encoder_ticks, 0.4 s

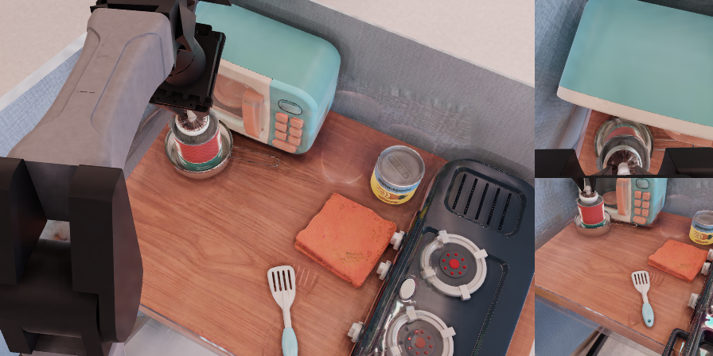R joints 22 113 97 -49 3 6, 405 160 118, 40 11 -91, 26 -96 0, 25. Camera 81 -127 749, 40 21 -89, 47 -88 0
2298,3336,3146,1488,2078,2118,25

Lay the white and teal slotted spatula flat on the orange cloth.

2298,3310,3162,1445,2076,2111,35
